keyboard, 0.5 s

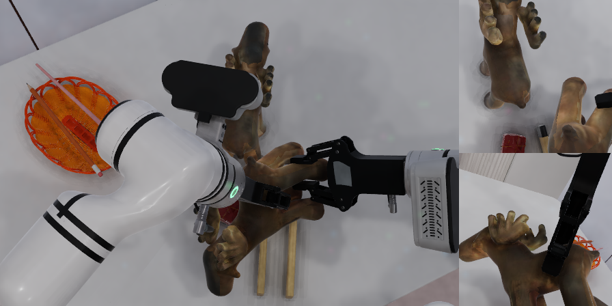R 92 836 258, -86 49 18, -10 -49 86, 27. L 29 818 223, 27 95 15, 93 -23 -28, 61. Camera 1002, 0 95 32, 100 0 0

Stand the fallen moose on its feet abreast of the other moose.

R> x27 L> d5 f16 w3
